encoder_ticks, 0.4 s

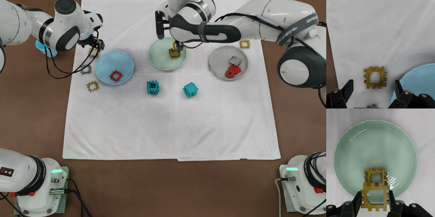R joints 27 54 20 -68 -20 118 -44, 577 -35 83, 1 -1 -100, 100 7 0, 50. L joints -14 25 -2 -125 20 160 -19, 584 374 64, 20 5 -98, -24 -96 -10, 75. Camera -86 26 1031, 34 1 -94, -1 -100 -2
2359,2661,2275,1277,1824,3394,1550,50,1887,2335,2027,624,2276,3866,1831,75

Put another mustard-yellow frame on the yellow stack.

2358,2662,2278,1275,1825,3396,1553,30,1894,2329,2023,618,2276,3866,1832,75
